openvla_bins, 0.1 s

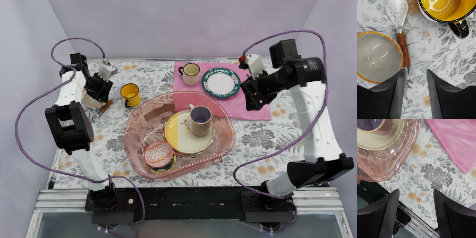R 253 -60 793, -37 13 92, 72 -59 37, 50. L -335 -98 1044, 29 11 95, 79 53 -30, 32. Camera 958, -2 -51 -86

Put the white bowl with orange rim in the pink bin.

128 128 128 128 128 128 140 127 128 130 129 127 128 88
